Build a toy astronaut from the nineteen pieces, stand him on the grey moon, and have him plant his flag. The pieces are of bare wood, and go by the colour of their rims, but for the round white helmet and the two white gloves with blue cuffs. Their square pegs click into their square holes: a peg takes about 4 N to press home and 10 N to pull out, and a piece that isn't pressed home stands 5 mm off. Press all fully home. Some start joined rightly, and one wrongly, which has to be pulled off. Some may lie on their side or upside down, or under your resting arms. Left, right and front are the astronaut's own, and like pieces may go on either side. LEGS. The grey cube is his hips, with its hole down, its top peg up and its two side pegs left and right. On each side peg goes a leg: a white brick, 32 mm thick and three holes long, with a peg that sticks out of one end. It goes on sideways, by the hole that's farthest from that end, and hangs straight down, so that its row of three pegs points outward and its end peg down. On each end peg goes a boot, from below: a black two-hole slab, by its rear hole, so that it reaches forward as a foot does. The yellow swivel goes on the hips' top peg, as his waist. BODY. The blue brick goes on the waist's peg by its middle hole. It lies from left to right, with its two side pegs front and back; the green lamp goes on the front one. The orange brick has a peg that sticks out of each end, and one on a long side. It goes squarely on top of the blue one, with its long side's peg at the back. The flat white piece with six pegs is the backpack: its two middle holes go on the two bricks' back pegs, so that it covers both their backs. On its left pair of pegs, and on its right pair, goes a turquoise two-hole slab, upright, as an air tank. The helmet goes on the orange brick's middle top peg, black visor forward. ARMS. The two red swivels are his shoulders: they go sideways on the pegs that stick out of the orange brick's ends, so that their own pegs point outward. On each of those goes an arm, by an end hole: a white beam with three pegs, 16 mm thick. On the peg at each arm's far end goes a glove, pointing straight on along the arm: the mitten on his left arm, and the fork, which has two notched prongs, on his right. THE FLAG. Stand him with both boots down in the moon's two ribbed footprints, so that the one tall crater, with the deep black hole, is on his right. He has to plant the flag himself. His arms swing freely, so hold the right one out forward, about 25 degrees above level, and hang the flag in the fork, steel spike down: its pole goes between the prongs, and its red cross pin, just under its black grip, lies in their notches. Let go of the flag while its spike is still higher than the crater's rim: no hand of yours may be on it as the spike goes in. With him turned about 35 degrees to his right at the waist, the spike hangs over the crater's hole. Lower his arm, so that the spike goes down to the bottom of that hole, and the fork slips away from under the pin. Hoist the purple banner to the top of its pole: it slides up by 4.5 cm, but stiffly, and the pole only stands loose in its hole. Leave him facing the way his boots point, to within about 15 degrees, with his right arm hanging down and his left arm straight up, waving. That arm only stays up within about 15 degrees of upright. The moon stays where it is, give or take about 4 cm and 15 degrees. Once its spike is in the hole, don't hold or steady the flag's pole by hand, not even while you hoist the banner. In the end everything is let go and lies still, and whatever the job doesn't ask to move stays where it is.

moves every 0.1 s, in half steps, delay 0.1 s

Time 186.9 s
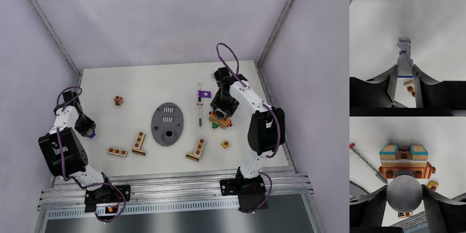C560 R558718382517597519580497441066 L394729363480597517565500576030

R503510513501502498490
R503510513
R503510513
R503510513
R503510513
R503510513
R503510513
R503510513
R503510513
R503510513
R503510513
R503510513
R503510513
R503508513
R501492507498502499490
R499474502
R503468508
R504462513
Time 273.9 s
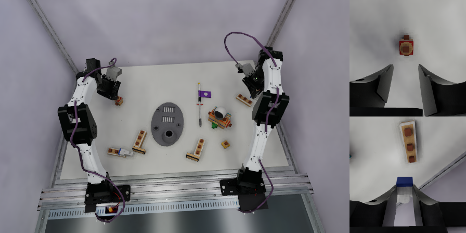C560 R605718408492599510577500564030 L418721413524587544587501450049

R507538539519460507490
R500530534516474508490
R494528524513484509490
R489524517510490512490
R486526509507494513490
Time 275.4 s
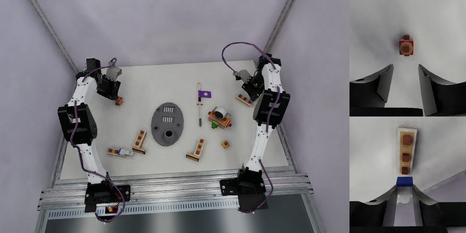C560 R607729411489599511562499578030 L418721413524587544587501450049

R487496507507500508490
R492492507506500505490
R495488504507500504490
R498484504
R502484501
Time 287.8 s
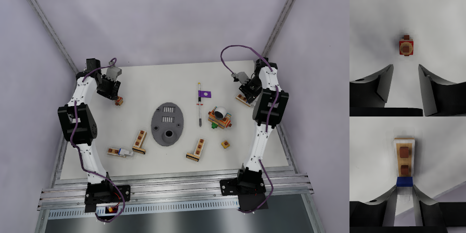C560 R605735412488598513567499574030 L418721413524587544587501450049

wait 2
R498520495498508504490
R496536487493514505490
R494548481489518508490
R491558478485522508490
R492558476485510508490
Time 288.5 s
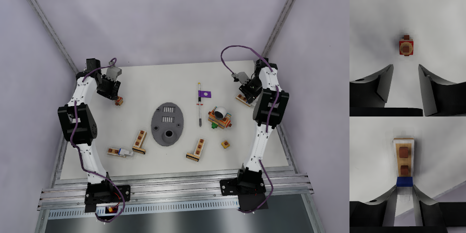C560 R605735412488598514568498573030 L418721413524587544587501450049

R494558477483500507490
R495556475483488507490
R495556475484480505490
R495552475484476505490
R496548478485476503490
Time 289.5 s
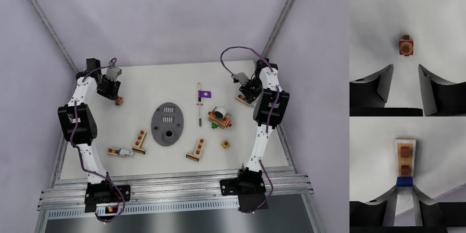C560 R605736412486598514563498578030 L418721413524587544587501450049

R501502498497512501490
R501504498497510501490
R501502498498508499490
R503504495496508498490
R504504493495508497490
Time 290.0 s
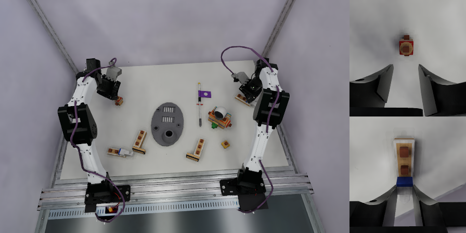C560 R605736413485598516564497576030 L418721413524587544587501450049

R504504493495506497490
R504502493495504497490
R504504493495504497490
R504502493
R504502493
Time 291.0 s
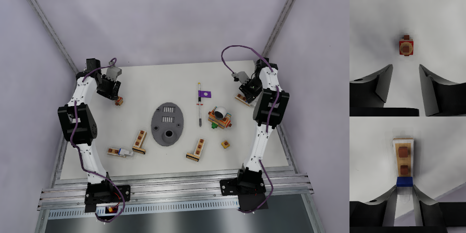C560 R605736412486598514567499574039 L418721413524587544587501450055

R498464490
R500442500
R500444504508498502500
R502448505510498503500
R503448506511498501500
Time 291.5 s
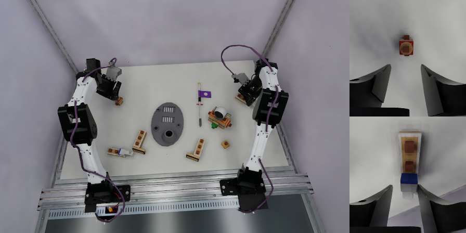C560 R605736410486599508567503574051 L418721413524586544587501450059

R505446512513498500500
R507442513513498500500
R509440514515498501500
R509440514515498501500
R508446511513498500500
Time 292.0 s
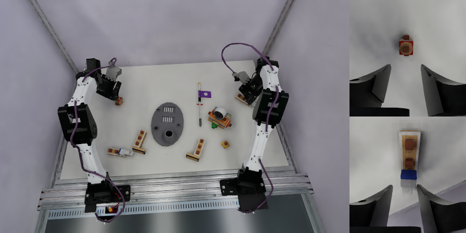C560 R605733410486599509567503574051 L418721413524586544587500451059

R503452511513498500500
R503456511513498500500
R503460511513498500500
R504460509513498500500
R504460509513498500500
R503460511512498502500
R503462508511498501500
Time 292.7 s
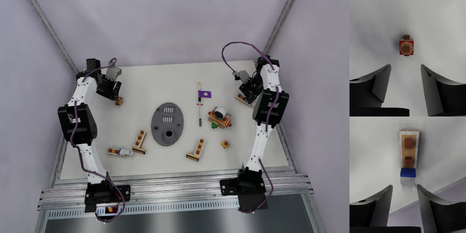C560 R605731410486599510567502574051 L418721413524587544587501451059

R503468508511498501500
R502476505508498502500
R498490504
R497504501
R496510498
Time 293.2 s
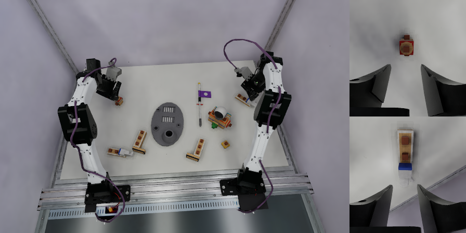C560 R606725411486598515567498574051 L418721413524587544587501451059

R498510499
R498510499
R498510499
R500510500
R500510500
R500510500
R500510500
R500510500 L503508511
R498510499 L508520520502500496500
R500510500 L510532528
R498508499 L510546532
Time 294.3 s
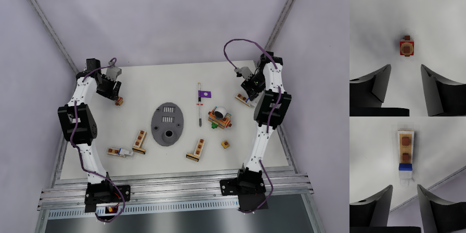C560 R605725411486598515567498575051 L418721414524586545587501451059

R498508499 L513552527
L516554522495500497500
L518546518
L516542517
L512540515
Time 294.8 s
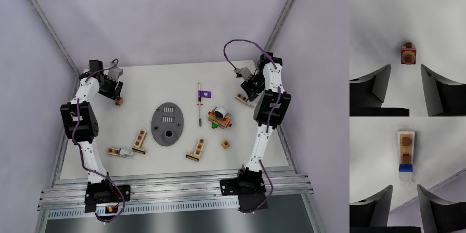C560 R605726411486598514567499575051 L419726417524586545587501451059

L511540514
L510538512
L511540510494502499500
L512542508492502498500
L510538507492502498500
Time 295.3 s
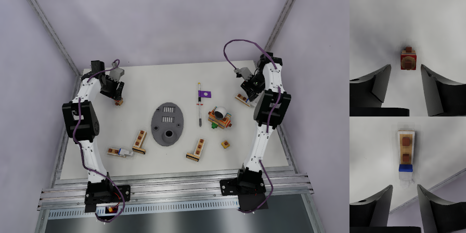C560 R605726411486598514567499575051 L420728419525585546587501451059

L508530506
L507518508
L507514508
L509512509
L509512509
L507512508
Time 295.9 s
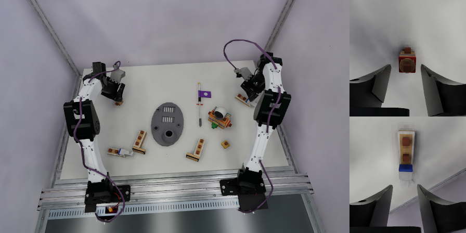C560 R605726411486598514567499575051 L420731418525586544587500451059

L505506507
L503502504
hold
hold
hold
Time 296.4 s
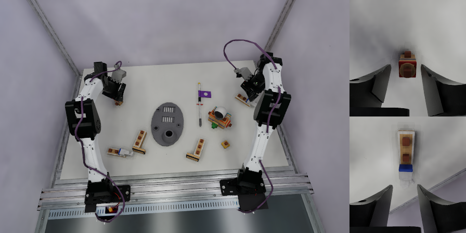C560 R605726411486598514567499575051 L421733420525587543587499451059

hold
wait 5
L502500496500500500460
L502500496500500500460
L501500498500500500460
L501500498500500500470
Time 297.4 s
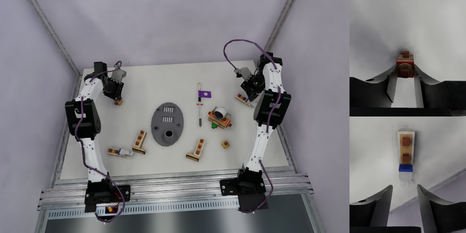C560 R605726411486598514567499575051 L421733420525587543587499451030

L501500498500500500470
L501500498500500500470
hold
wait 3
R475488509505494494510 L501486494498500499490
R449478521512488490510 L501472489496500500490
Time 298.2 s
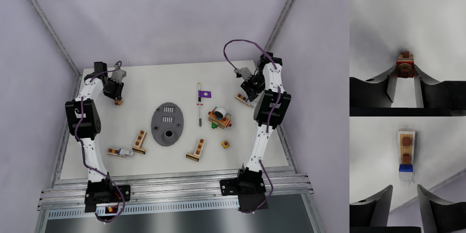C560 R605727411486598514567499575052 L421733420525587543587499451030

R429466533519484485507 L500458487
R437452539524486488500 L502458488
R436434541531486489500 L504442505502496496490
R440432534532488490500 L508430515508494493490
R432436528531488489500 L509416525514492491490
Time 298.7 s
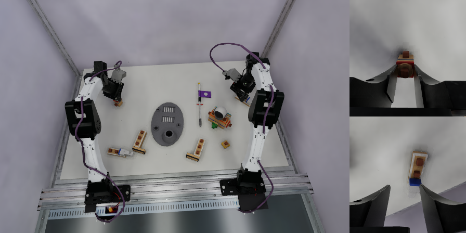C560 R593726413488598515558495581060 L422730418526588539587496452030

R445446528525492491500 L510430521514494491490
R431444529529488492500 L521444507509490487490
R428446526529488492500 L535450498507486479490
R421444518529486492500 L547448493507484474490
R437440522528490494500 L541452494509486478490
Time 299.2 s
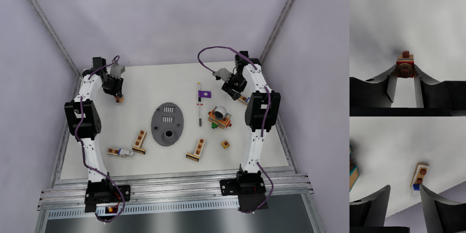C560 R581722413491597521549486586060 L425725419529586542590490457030

R431438521531490496500 L542452497510486476490
R432442514531490496500 L543452500509486473490
R421442509531488496500 L547454497508484471490
R432444514530490498500 L538454500510486476490
R428442512531488500500 L541452499510486476490
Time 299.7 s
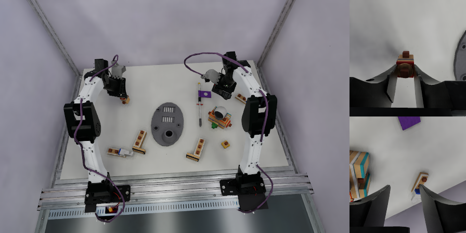C560 R567717412492595529539476589060 L433724415537582543591477466030

R431444507533490501500 L544448498509486473490
R421442500533488501500 L549448496508486471490
R431444507530490502500 L539452498508488475490
R427440505532490503500 L540452496508488475490
R429442502534490504500 L541452494508488472490
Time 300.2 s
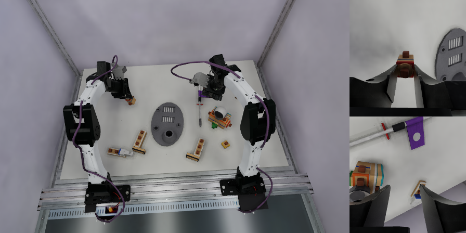C560 R553713408489592537529468590060 L440721412545577545589463474030

R422444489534490504500 L547450488505488469490
R432444496530490507500 L539452495507490474490
R430440495534490509500 L539450493507490474490
R434442493533492510500 L541450490506490471490
R422444480533488510500 L545450483503490468490
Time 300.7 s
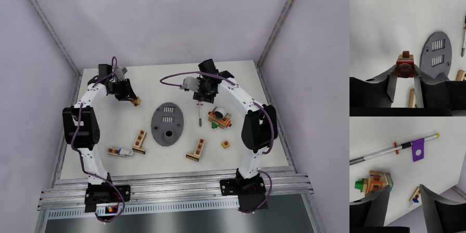C560 R542709403485588545521459589060 L447719408552572545585450483030

R431444489530490511500 L537450490505492473490
R429442488532490512500 L537448490505492473490
R434444484533492515500 L539450486503492472490
R427444471533490515500 L543452477500492469490
R434446479530490516500 L535454484504494475490
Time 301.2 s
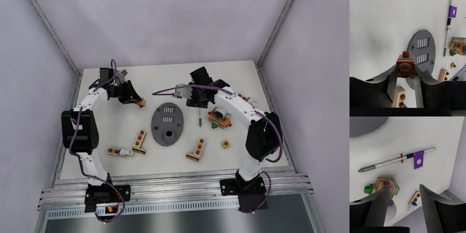C560 R530706395479584551513451586060 L454716403559567545577437491030

R436440480531490518500 L535450484502494474490
R439442478533492519500 L534450482500494473490
R432444462532490521500 L539450473498494470490
R439446471528490519500 L532454481502496474490
R439442471528492524500 L532454478500496473490
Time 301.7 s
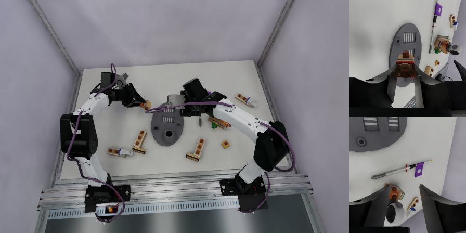C560 R520702385470577556505443582060 L460714397567561543567426500030

R444444469530492525500 L533452476499496472490
R441446454529490526500 L535452466496496469490
R445446463526490525500 L531454475499498475490
R447442463526492527500 L529454474499500475490
R450444461527492530500 L529454474498500474490
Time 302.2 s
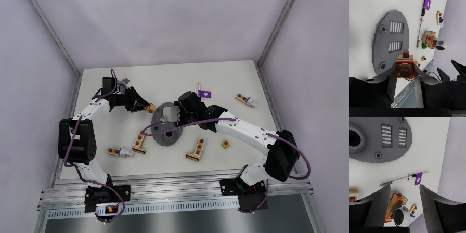C560 R511699374459570558501436577060 L466711391573554541556418509030

R446448443526488532500 L531456462492500471490
R451448456523490530500 L525460470497500476490
R456442459523492534500 L525456468495500475490
R459444454522492536500 L524456467495500475490
R458452433521488538500 L527458457492500471490
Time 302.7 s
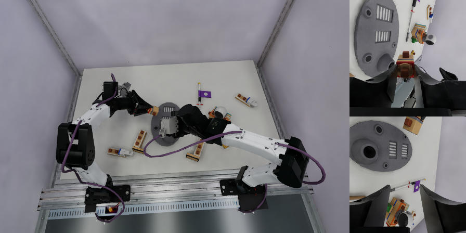C560 R505697362447561559499430571060 L470708384579548538545412518031

R461450448518492534500 L522460466496502478490
R465446450516492538500 L522460466494502477490
R469448448516492540500 L521458464492504476490
R470456428515488541500 L523462451488504471490
R473454448513492536500 L518466462493504478490
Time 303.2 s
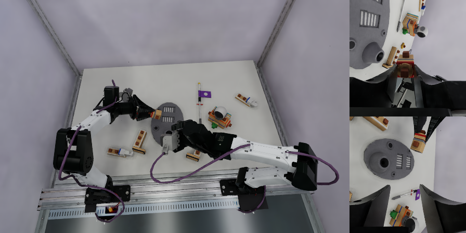C560 R502696348434551556498425566060 L474705376585541534533410528031

R477456450510490537500 L518464462491504478490
R482464448508490536500 L516462461491504478490
R488476428507484535500 L516466447486506475490
R485470443504486531500 L512468459492506480490
R483460476503496529500 L515466449488508476490
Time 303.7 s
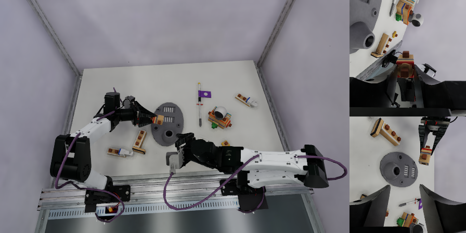C560 R501698334423542548497423563060 L477703367590535528522411539031

R483458502501506525500 L514466438481510472490
R486464506501506521500 L511472445485508477490
R486468509502506519500 L510470442482510477490
R487468507502506519500 L508466450484510478490
R487472507501506516500 L508472446483510480490
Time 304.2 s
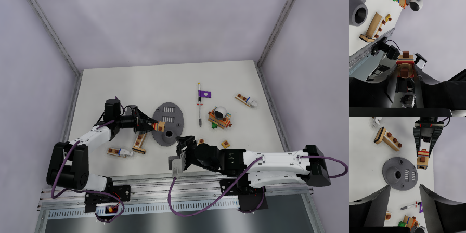C560 R500696332420538547500422563060 L479701357594527520513415551031

R491478504500504513500 L506476458489508483490
R493486501500502509500 L502480465493508487490
R496492500 L501484471495506488490
L500488470496506491490
L501492471497506492490
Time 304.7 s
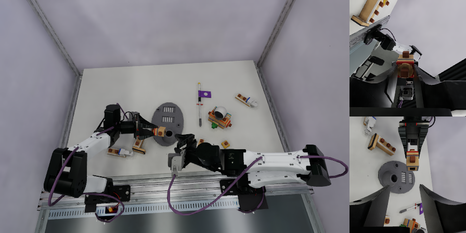C560 R499692333419531549508422562060 L480699350596522515509421560031

R499504497 L501490476499506493490
R499506497 L500490478501506494490
R501506498 L500492478501506494490
R501504498 L500492478501506494490
L500492482501504494490
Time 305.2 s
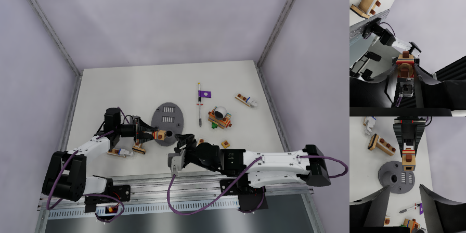C560 R499692333419531549508422562060 L480700346597520511508424564031

L499492488503504495490
L499490493506502497490
L500490496508502497490
L500492496508502497490
L500492496506502497490
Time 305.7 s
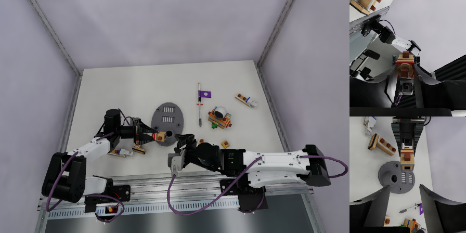C560 R499692333419531549507422562060 L480699344598519510508425565031

L499494497505502498490
L499496497
hold
hold
hold
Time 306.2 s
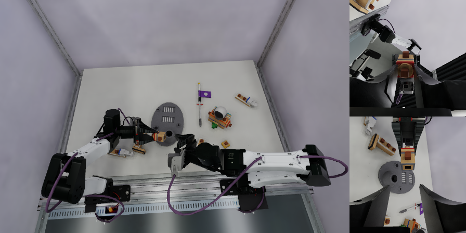C560 R499692333419532549507422562060 L480699344598518510508423564031

hold
R483496511501494503500
R467492524501492507500
R454496532501492507500
R448496536503496508500
